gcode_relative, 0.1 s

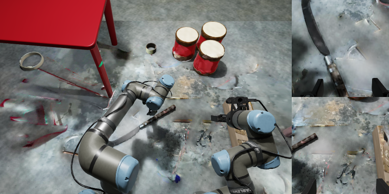R 375 -357 415, 46 2 -89, 2 -100 -1, 88. L 529 15 183, -4 35 -93, 98 19 3, 75. Camera -4 -2 1260, 50 2 -87, 2 -100 -1

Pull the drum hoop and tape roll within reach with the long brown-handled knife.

T2 G91 G1 X6.7 Y-16.1 Z-10.8 A-0.2 B0.2 C4.5 S75.0
